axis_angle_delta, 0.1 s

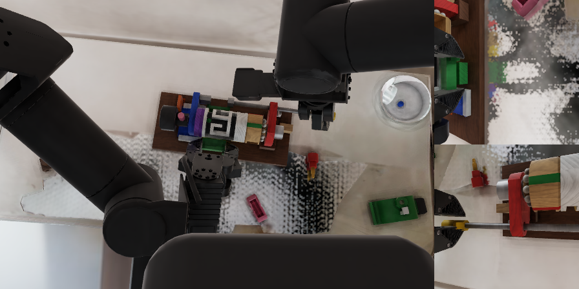R 377 -140 71, 3 -28 -96, 100 -5 4, 15. L 296 58 53, 50 0 -86, 3 100 1, 44. Camera 135 36 855, 21 2 -98, 9 -100 0

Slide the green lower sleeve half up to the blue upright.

right position: 0.1 0.8 0.0; rotation: 0.78 -0.49 0.40 0.3; gripper: 0.0
left position: 0.0 0.0 0.0; rotation: 0.22 0.79 -0.57 0.1; gripper: 0.0
